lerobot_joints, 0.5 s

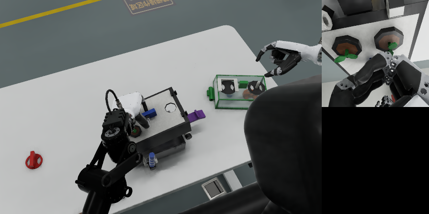R joints 59 -74 6 71 -51 21 23, 437 -354 243, 16 95 -28, 99 -16 0, 54, tips -69 105 189, -74 179 204, -73 119 151, -92 124 140, -112 129 130. L joints -33 -1 -60 -89 117 -35 37, 458 8 176, -4 -69 -72, 98 -17 11, 12, tips 49 119 184, 52 169 194, 53 126 143, 74 131 135, 94 134 126. Camera -26 173 968, 51 -22 -83, -39 -92 0
{"right_j1.pos": 58.8, "right_j2.pos": -74.0, "right_j3.pos": 6.4, "right_j4.pos": 71.4, "right_j5.pos": -51.5, "right_j6.pos": 21.3, "right_j7.pos": 22.7, "right_grip.pos": 58, "right_thumb_x.pos": -68.5, "right_thumb_y.pos": 105.1, "right_thumb_z.pos": 188.9, "right_index_x.pos": -73.9, "right_index_y.pos": 179.1, "right_index_z.pos": 204.2, "right_middle_x.pos": -72.7, "right_middle_y.pos": 119.1, "right_middle_z.pos": 151.2, "right_ring_x.pos": -92.2, "right_ring_y.pos": 123.7, "right_ring_z.pos": 140.1, "right_little_x.pos": -111.8, "right_little_y.pos": 128.6, "right_little_z.pos": 130.0, "left_j1.pos": -32.8, "left_j2.pos": -1.4, "left_j3.pos": -60.2, "left_j4.pos": -89.3, "left_j5.pos": 116.5, "left_j6.pos": -35.5, "left_j7.pos": 36.7, "left_grip.pos": 14, "left_thumb_x.pos": 49.1, "left_thumb_y.pos": 119.0, "left_thumb_z.pos": 184.3, "left_index_x.pos": 52.3, "left_index_y.pos": 168.9, "left_index_z.pos": 194.5, "left_middle_x.pos": 53.1, "left_middle_y.pos": 126.2, "left_middle_z.pos": 143.4, "left_ring_x.pos": 74.0, "left_ring_y.pos": 130.9, "left_ring_z.pos": 134.9, "left_little_x.pos": 94.4, "left_little_y.pos": 134.4, "left_little_z.pos": 126.3}

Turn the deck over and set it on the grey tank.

{"right_j1.pos": 58.8, "right_j2.pos": -74.0, "right_j3.pos": 6.4, "right_j4.pos": 71.4, "right_j5.pos": -51.5, "right_j6.pos": 21.3, "right_j7.pos": 22.7, "right_grip.pos": 61, "right_thumb_x.pos": -68.5, "right_thumb_y.pos": 105.8, "right_thumb_z.pos": 188.7, "right_index_x.pos": -74.0, "right_index_y.pos": 179.0, "right_index_z.pos": 204.2, "right_middle_x.pos": -72.7, "right_middle_y.pos": 119.1, "right_middle_z.pos": 151.2, "right_ring_x.pos": -92.2, "right_ring_y.pos": 123.7, "right_ring_z.pos": 140.1, "right_little_x.pos": -111.8, "right_little_y.pos": 128.6, "right_little_z.pos": 130.0, "left_j1.pos": -31.5, "left_j2.pos": -0.9, "left_j3.pos": -59.0, "left_j4.pos": -87.3, "left_j5.pos": 118.1, "left_j6.pos": -32.5, "left_j7.pos": 33.7, "left_grip.pos": 0, "left_thumb_x.pos": 49.1, "left_thumb_y.pos": 118.9, "left_thumb_z.pos": 184.3, "left_index_x.pos": 52.3, "left_index_y.pos": 168.7, "left_index_z.pos": 194.4, "left_middle_x.pos": 53.1, "left_middle_y.pos": 126.2, "left_middle_z.pos": 143.4, "left_ring_x.pos": 74.0, "left_ring_y.pos": 130.9, "left_ring_z.pos": 134.9, "left_little_x.pos": 94.4, "left_little_y.pos": 134.4, "left_little_z.pos": 126.3}
